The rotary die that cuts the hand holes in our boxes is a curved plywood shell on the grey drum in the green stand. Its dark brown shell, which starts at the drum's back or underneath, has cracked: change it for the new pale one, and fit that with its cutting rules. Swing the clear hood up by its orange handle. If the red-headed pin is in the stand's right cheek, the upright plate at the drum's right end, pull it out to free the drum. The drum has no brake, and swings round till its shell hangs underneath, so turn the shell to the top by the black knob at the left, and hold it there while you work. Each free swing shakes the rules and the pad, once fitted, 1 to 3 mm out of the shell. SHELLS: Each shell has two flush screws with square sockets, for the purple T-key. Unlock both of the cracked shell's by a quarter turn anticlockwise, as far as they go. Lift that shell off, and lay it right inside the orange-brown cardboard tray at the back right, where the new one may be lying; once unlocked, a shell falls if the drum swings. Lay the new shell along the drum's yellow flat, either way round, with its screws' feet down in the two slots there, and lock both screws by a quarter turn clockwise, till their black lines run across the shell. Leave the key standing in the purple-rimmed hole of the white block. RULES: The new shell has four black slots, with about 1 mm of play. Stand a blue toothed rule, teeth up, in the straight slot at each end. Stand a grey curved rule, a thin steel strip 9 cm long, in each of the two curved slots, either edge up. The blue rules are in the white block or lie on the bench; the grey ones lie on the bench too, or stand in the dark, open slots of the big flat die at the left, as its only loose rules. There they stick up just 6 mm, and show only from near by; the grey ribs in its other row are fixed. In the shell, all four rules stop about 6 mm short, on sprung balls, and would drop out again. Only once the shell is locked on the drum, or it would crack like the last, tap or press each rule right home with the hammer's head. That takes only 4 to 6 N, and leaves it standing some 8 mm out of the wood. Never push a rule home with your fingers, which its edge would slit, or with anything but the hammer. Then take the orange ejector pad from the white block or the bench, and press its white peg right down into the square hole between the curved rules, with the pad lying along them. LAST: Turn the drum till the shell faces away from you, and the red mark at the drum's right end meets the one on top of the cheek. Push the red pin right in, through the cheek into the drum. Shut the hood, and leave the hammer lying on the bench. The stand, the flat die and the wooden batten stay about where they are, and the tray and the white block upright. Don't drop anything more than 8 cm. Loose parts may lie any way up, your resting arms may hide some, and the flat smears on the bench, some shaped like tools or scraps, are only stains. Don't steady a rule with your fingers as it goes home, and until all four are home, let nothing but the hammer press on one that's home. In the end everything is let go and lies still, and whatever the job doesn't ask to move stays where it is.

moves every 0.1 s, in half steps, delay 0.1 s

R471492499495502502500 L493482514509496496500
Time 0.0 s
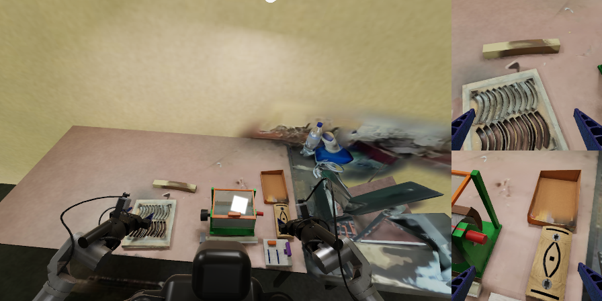C545 R575714362479558578597501526104e611679248 L415711363522556580597498475104e378687249

R442482500490502506500 L485464526516494490500
R426476501488500505500 L480458530520492487500
R455486500492500503500e518506558 L485472522513494491500
R454486497490500502488e518508567 L491478522513496491500
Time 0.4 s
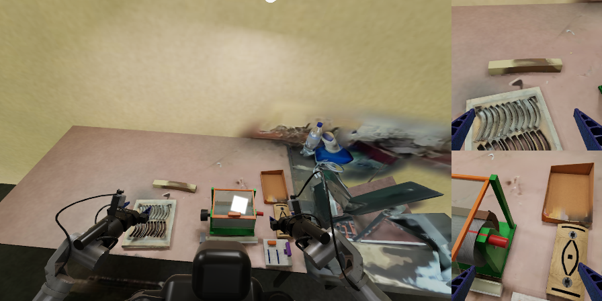C545 R565711362478563575597506523104e613676258 L413705368522546586598495479104e378688248

R438484494486502506488 L494470530520496487500
R427478495483500507493 L494466535521496486500
R457484497489498504500 L496480521511498492500
R455484496486498506493 L503484526514502489494
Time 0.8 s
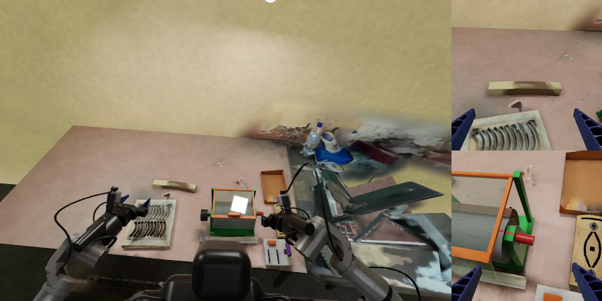C545 R554708361476570568597512521092e614675273 L412699373522533592597489480104e378689248

R439486492476500513493 L509480540521504484494
R442486496480498513500 L509486536519502485500
R445488495480500508493 L520496532516508486500
R436490490474500507493 L531504536517512484500
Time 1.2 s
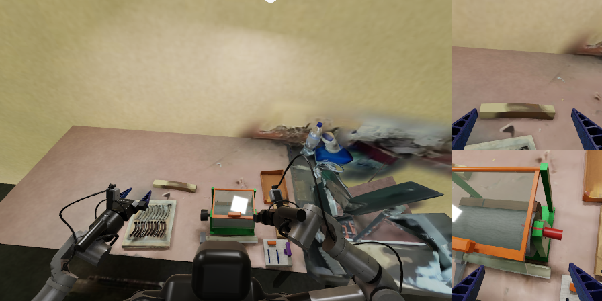C545 R543706359471577557596522519084e611671287 L414695380527518594595483476099e377689251

R436488493477498506500 L525506535514512485500
R440490495483502498500e451454549 L530514529511514487492
R433492491486504488500e435440550 L533522528509516487492e490492542
R429492489487504485500 L539524529509518487495
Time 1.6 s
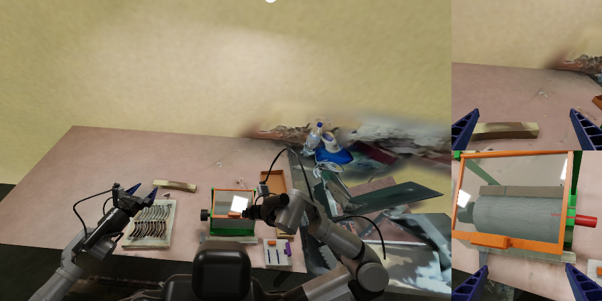C545 R530705357471585545596526514079e603665300 L421696387538505592590476464094e375688258

R456496494491500491500 L521520517504510493500
R470504498498506486500 L526528515502514492495
R465510498501512476500e424450523 L547532519505524489495
R462508495500508478500e425452516 L540540518502522492500
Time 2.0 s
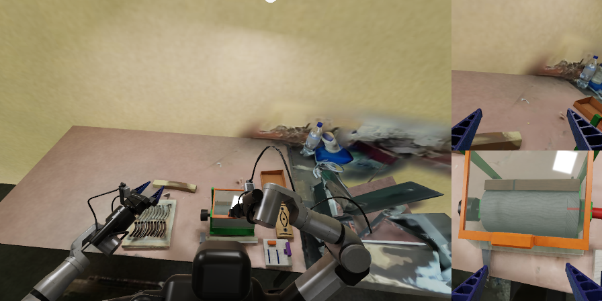C545 R520705356482589541598516509079e591657308 L429700391550497587583472452088e374685267

R481516506503510481500 L536540513497522492500
R487528513504512479500 L546544511496528489500
R491524509502508483500 L536536509496520494500
R496510504501504494500 L533538505496520496492
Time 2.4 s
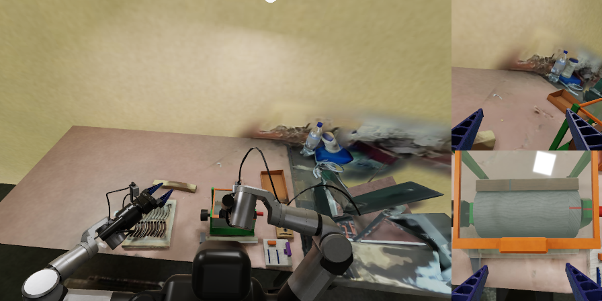C545 R516709358498590543600502502079e578650312 L438708393564494576571466438087e375682282

L547542501495530493492
L532538503494522495495
L530536499491520496495
L545542491489528495495
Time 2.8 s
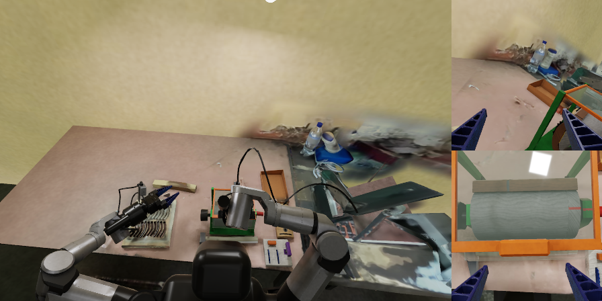C545 R515710358500590544600500500079e576650313 L447714393576493564557461428079e377682294

L532534494493520496500
L528534494490520497500
L541542485487528496500
L529532490492520498500
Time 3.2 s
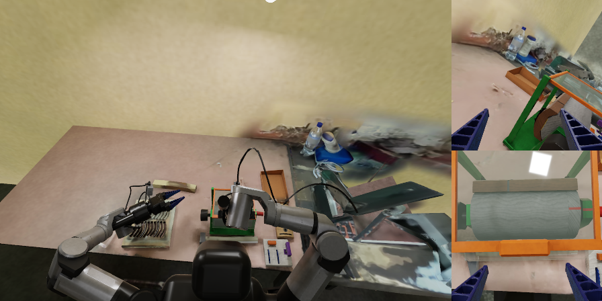C545 R515710358500590544600500500079e576650313 L453720391585494553544455423076e380684303

L526532488489518499495
L540540478484528496495
L530532484489520499500
L525532486488518501500
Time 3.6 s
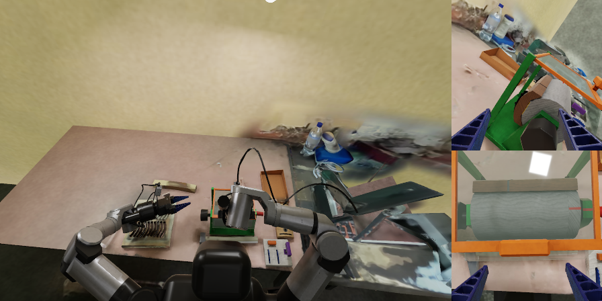C545 R515710358500590544600500500079e576650313 L463728387594496535527446420072e386687314

L535538475483526498500
L527530482489518499500
L514528485490514502500
L518530478487520500500
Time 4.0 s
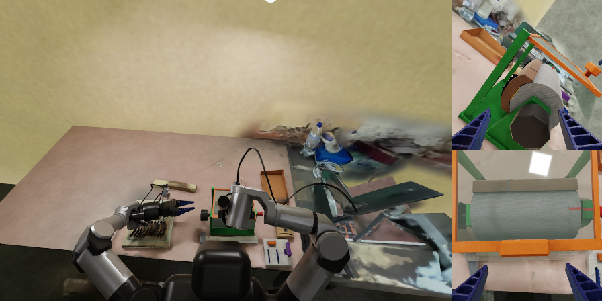C545 R515710358500590544600500500079e576650313 L468734383598498522516439423071e391690321

L521532477487520500500
L508520488493510501500
L504516488493508501500
L504518487493510501500e502520505
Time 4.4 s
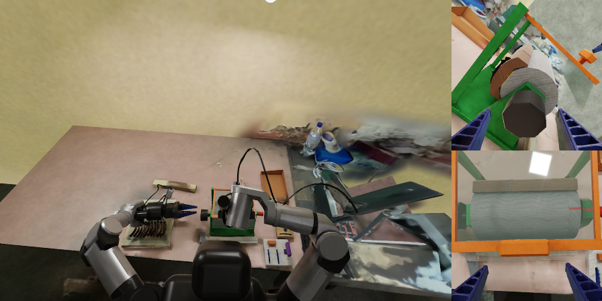C545 R515710358500590544600500500079e576650313 L472738379599499511507433426071e394694325

L504520487493510501500e500522504
L502510492496506500500
L502510492496506500500
L504508493496506500500
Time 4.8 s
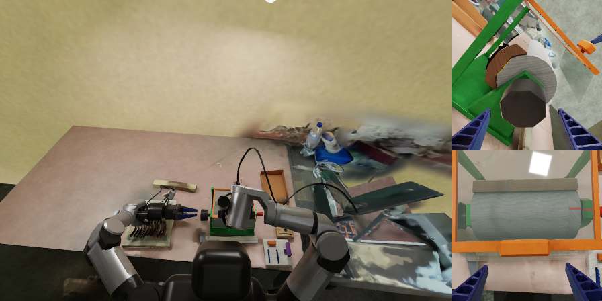C545 R515710358500590544600500500079e576650313 L472741377600500505503430429071e395697327

L504510493496504500500
L502510492496504500500
L500512491495506502500
L500508496e495512497
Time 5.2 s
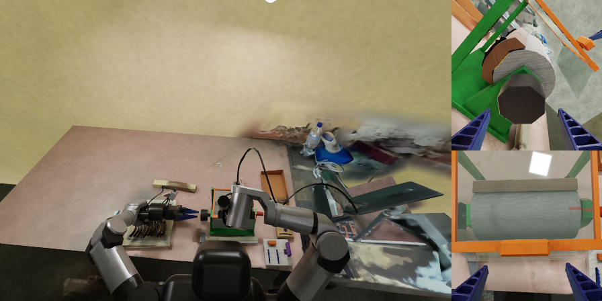C545 R515710358500590544600500500079e576650313 L473743375600500501501428431071e396698328

Le492510494
L498498504
hold
hold
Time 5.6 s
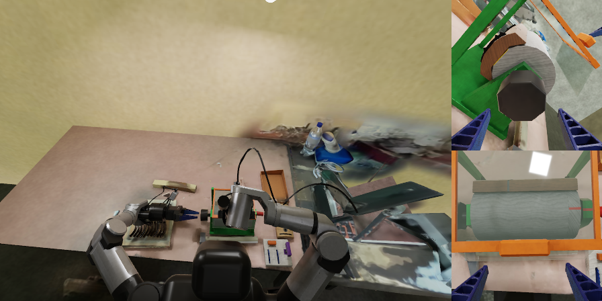C545 R515710358500590544600500500079e576650313 L473743375600500500500427432071e396700328

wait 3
R499512506 L518502500
R496522512503502499500 L535504502496502498500
R498522508 L532500498
R499518506 L525500499
R500516509 L524500501
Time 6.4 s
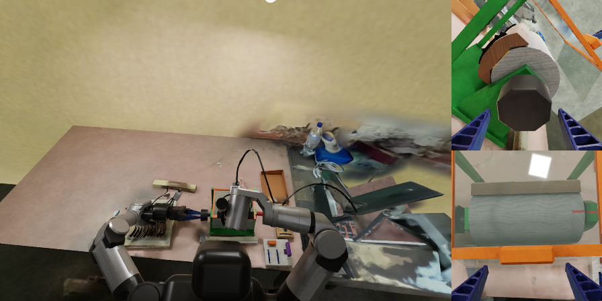C545 R515713360500589545600500500079e575650314 L478744375600500500500426433071e398700329

R501516507 L528496498
R502514505 L521496497
R503512504 L513496497e496508496
R501512503 L506496496e492508494
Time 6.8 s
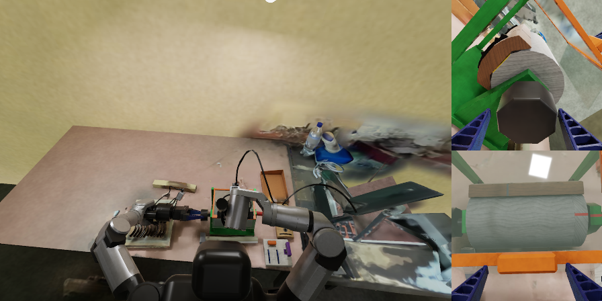C545 R515716361500589545600500500079e575651315 L482744375600500499500426433071e399700330

R500512504
R502512505
R502512505
R501510503
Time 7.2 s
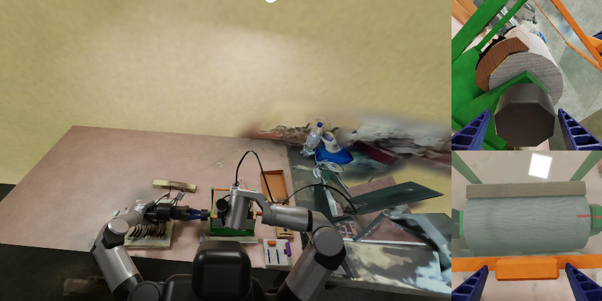C545 R515718362500589545600500500079e575652316 L482744375600500499499426433071e398701329

R502506501
hold
R500502500498500499460 L500500500500500500460
R500502500498500499460 L500500500500500500460
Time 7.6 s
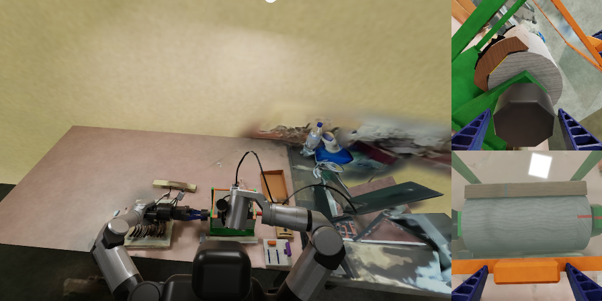C545 R515718362500589545600500500073e575652316 L482744375600499499499426433065e398701329

R502500501500502500470 L500500500500500500472
R500500500499500502481 L500500500500500500477
R500500500499500502480 L500500500500500500477
R500500500499500502480 L500500500500500500477
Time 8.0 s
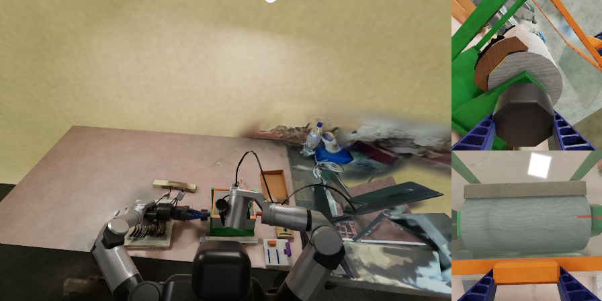C545 R515718362501589545600500499056e575652316 L482744375600499499499426433054e398701329

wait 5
R501470507503500499490
R501440516504500500490
R500420527513500500490
R499422533521502499490
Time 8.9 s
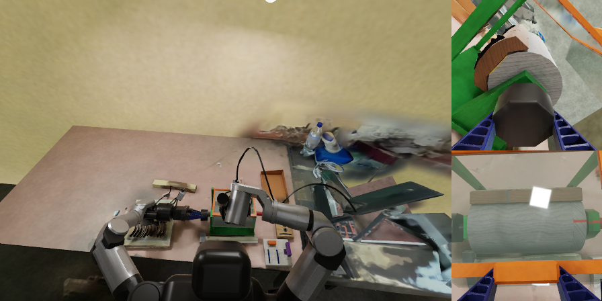C545 R515712364500589546600500499056e575651315 L482744375600499499499426433054e398701329

R499426542523500498490
R500428549523500498490
R500434558524500501490
R500438563526500502490
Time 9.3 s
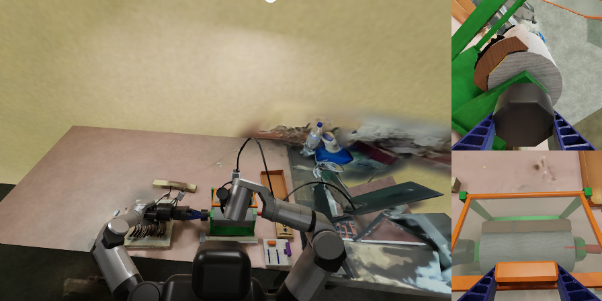C545 R515699372501582557600499500056e573649313 L482744375600499499499426433054e398701329

R500448567524502501490
R501456570521502499490
R500474545513500500490
R501482547509500500490
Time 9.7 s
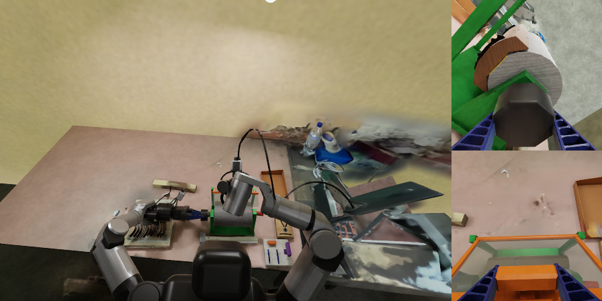C545 R515690384501573568600500499056e571648313 L482744375600499499499426433054e398701329

R500480563509500500490
R500486549507502499490
R501494547
R501496565
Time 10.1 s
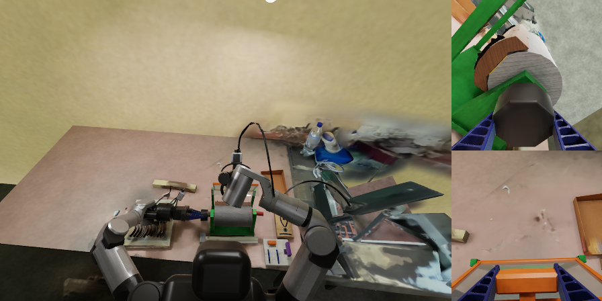C545 R515686394501570572600500499056e569649316 L482744375600499499499426433054e398701329

R500498549
R501506543
R501508547497500501490
R502510550
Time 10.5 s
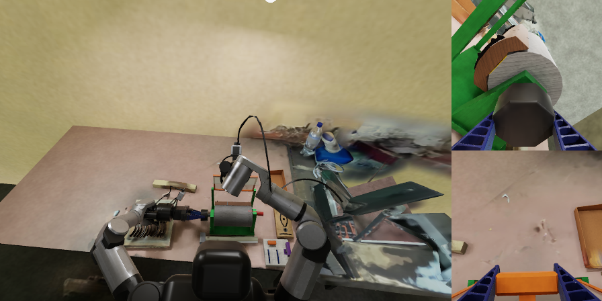C545 R515686404501570572600500499056e565651319 L482744375600499499499426433054e398701329

R502508528
R500510522498500499490
R502512523496500498490
R501512525
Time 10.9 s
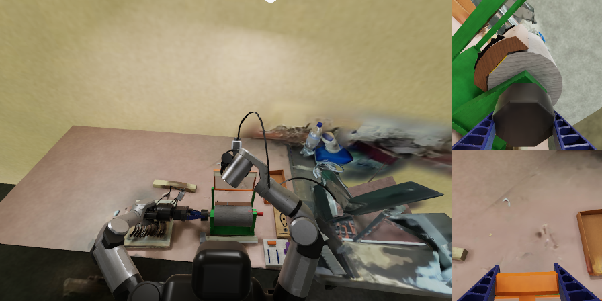C545 R515687410500570571600501499056e561653322 L482744375600499499499426433054e398701329

R502512519496500498490
R501512516
R500510513
R501510512496500498490
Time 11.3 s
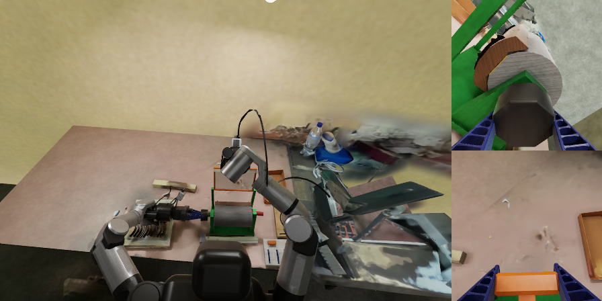C545 R515688413500572570600501499056e558654324 L482744375600499499499426433054e398701329

R501510512
R501510512
R500508509
R502506505
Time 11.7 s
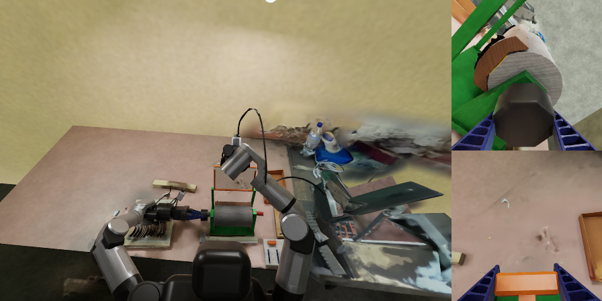C545 R515689415500572569600501499056e556655325 L482744375600499499499426433054e398701329

R501506503
R502506501
R502506501
R502506501
R502506501
R502506501
R500504500
R500504500
R500504500
R500504500
R501504498
R501504498
hold
R501504498498500499519
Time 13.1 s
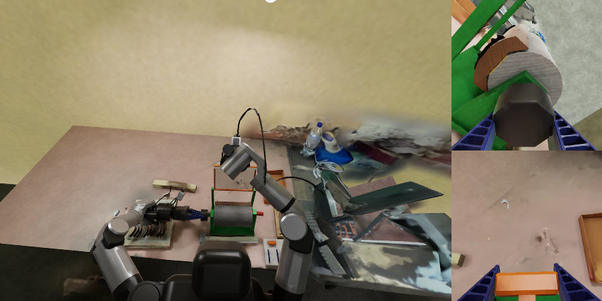C545 R515689416500572569600500499056e556656326 L482744375600499499499426433054e398701329

R501504498498500499518
R500500500500502500515
R496496498
R496494498
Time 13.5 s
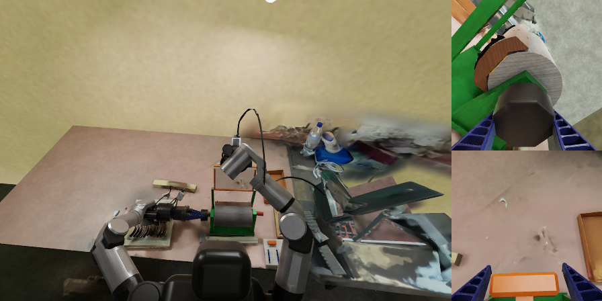C545 R516690416501573569600499499073e556656326 L482744375600499499499426433054e398701329

R496494498
R496494498
R498478481
R497460465
R495452460
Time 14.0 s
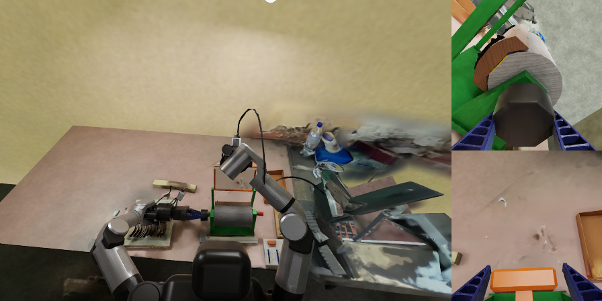C545 R516688414502573568600499498073e556655325 L482744375600499499499426433054e398701329

R495452462
R496468476
R497484492
R501496498
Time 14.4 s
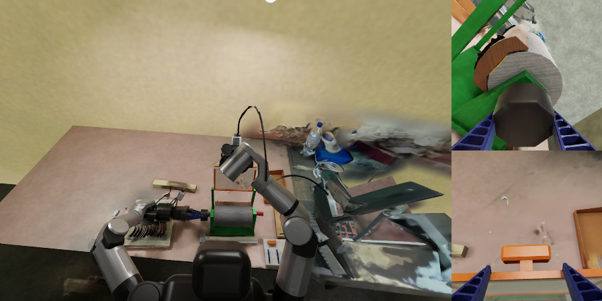C545 R515682408501573569600499499073e557652322 L482744375600499499499426433054e398701329

R500496500
R498496499
R498496499
R498496499
R498496499
R498496499
R498496499
R498496499
R498496499
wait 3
R503472486503504508500 L500500500504500500490
R506444474505510516500 L500500500506500501490
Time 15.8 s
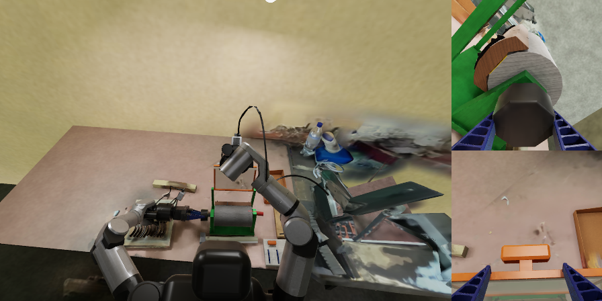C545 R515681408501573569600501498073e557651321 L482744375600499499499426432054e398701329

R509430469509512518500 L500500500506500501490
R505456480506508510500
R512470468498512513494
R519472449492520521494
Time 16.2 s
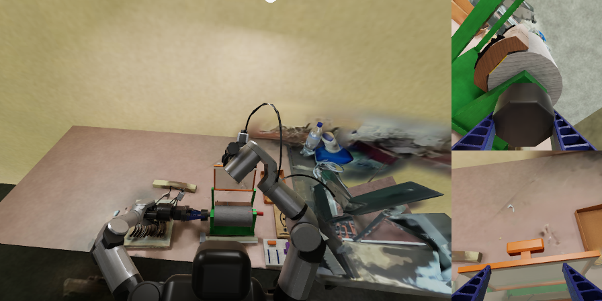C545 R517670402499570571599511490072e560648317 L482744375600500499499428430054e398701329

R516470459496516518500
R514490462492518516494
R520508454487524518494
R526518453484528519494 Le494510495
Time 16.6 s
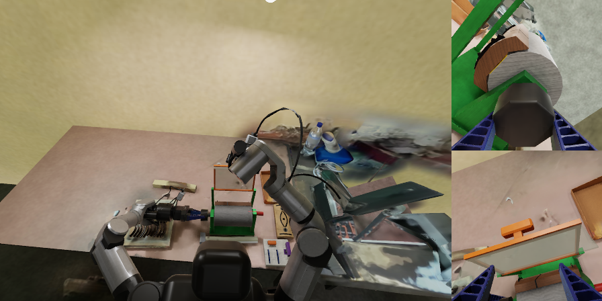C545 R520667393499575567594523475065e563646314 L482744375600500499499428430054e397701329

R526528457484528519500 Le494510495
R527540464482528518495e529496483
R531548469480528517500e531498482
R537554476480530517492
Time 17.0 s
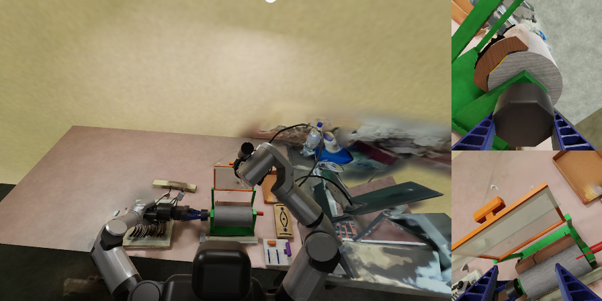C545 R525674384500583556582532453058e568646311 L482744375600500499499429430054e397702328

R536560478480528517494
R534568481479526516493
R533568483479526516500
R520544492488516510500
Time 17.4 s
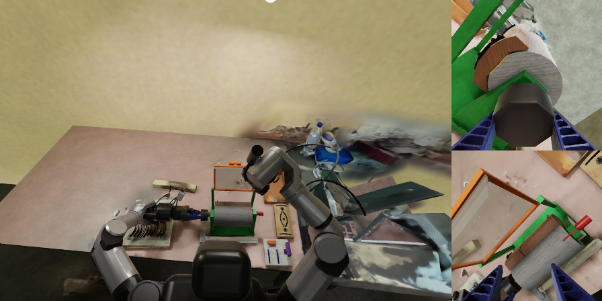C545 R532686379500590544566533433049e575648310 L482744375600500499499429430054e397702328

R521544493488518510494
R526556488484524514494e528512494
R523544494487518509500e519506494
R521544495487516509494
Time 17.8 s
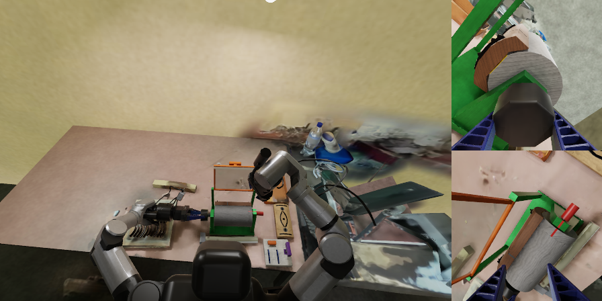C545 R536696377497594535553531421043e581651310 L482744375600500499499429430054e397702328

R522554491483522516494
R523546494488518512500 Le496510496
R521544495486518511500 Le494510495
R522556491481522515500
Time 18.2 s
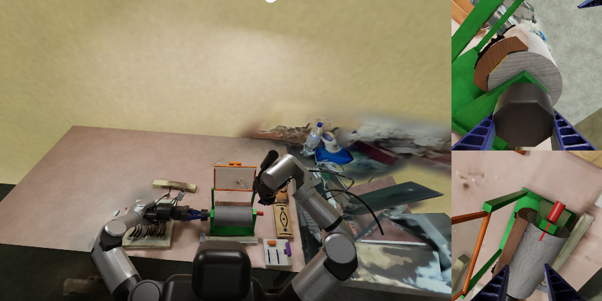C545 R540704376493596527539527412037e586654310 L482744375600500499499428430054e396703328

R532568494478528518500
R526558493479526519500
R518538495488516512500
R514530498487514509500
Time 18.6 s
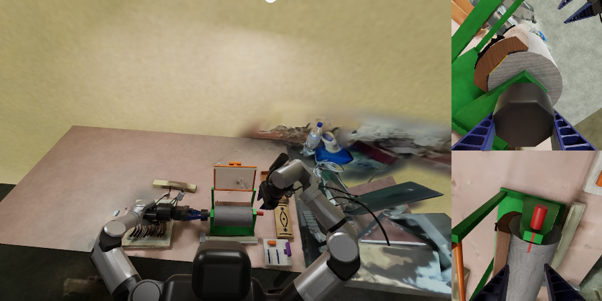C545 R545715375485598515521518404037e591659311 L482744375600500499499428430054e396704327

R512530499486514511500
R518532500487516509500
R513522500490512506500
R508516502491510504500
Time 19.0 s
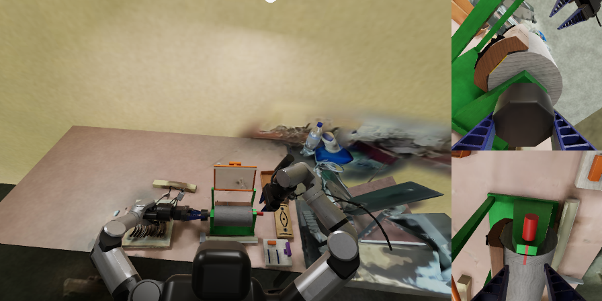C545 R547720374479597509511511401037e593661312 L482744375600500499499429430054e396704327

R508516502491510504500
R509516500491508504500
R509514500492508503500
R506512501492508503500
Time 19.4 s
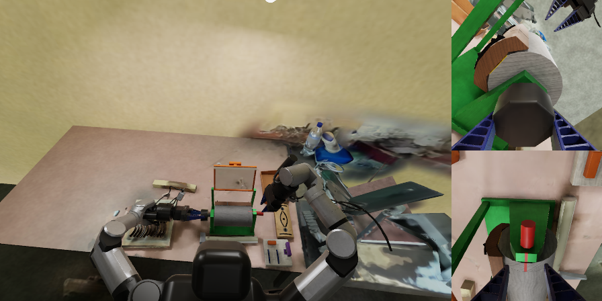C545 R548723374476597504504505400037e593663313 L482744375600500499499429430054e396704327

R506512501492506503500
R506512501492506503500
R504508500495504502500 Le496510496
R503504499 Le496510496
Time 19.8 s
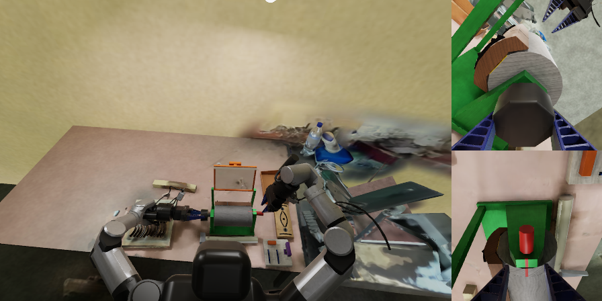C545 R549725375474597501500501400037e592664314 L482744375600500499499429430054e396704327

hold
hold
hold
R498524499499502502500
R496544500500504504500
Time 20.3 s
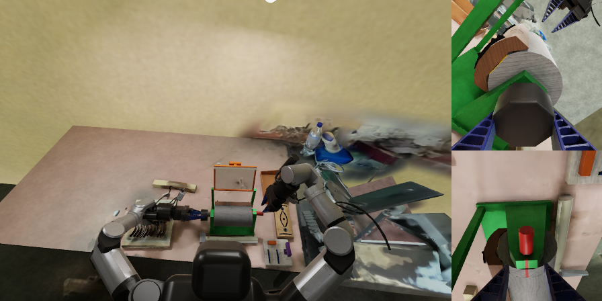C545 R549725375474597501499500400037e593664314 L482744375600500499499429430054e395705327

R496546498498504504500
R498538499498502504500
R498532499
R498530499
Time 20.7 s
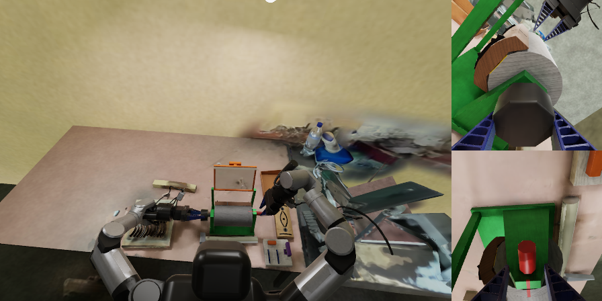C545 R548733375471596500497500400037e595667314 L482744375600500499499429430054e395705327

R498518499
R500508500
R502502501501500498469
R502500501501500498469
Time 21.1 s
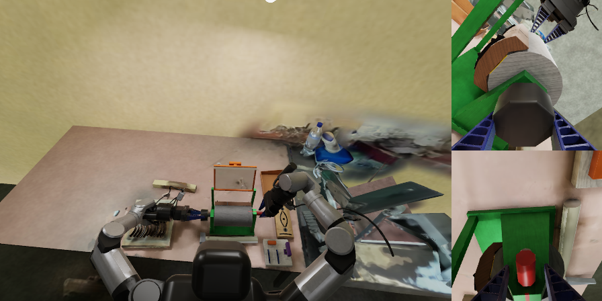C545 R548736374471596500497499400031e595667314 L482744375600500499499429430054e395705327

R500500500502500501481
R499500502502500501489
R499500502500500500489
R499500502500500500489
